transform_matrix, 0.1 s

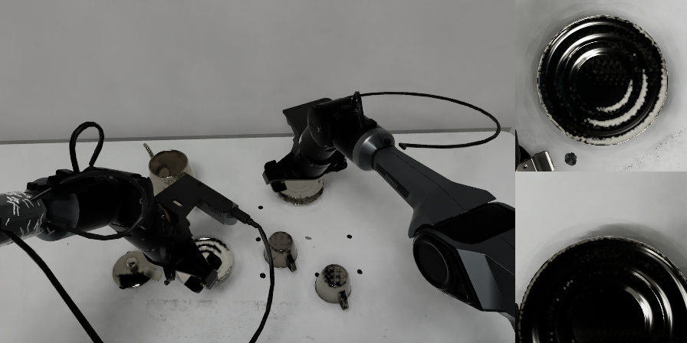R 559 -73 33, 39 18 -90, 39 -92 -1, 93. L 369 115 57, 21 -18 -96, -64 -77 0, 99. Camera 16 3 620, 69 0 -72, -2 -100 -2
right matrix: 0.835 0.389 0.388 0.559 0.347 -0.921 0.177 -0.073 0.426 -0.013 -0.904 0.033; gripper: 0.093
left matrix: 0.738 -0.642 0.207 0.369 -0.617 -0.767 -0.180 0.115 0.274 0.005 -0.962 0.057; gripper: 0.099

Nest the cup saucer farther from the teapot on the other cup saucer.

right matrix: 0.839 0.380 0.388 0.559 0.343 -0.925 0.165 -0.075 0.422 -0.005 -0.907 0.025; gripper: 0.052
left matrix: 0.738 -0.642 0.207 0.369 -0.617 -0.767 -0.179 0.115 0.274 0.005 -0.962 0.057; gripper: 0.100
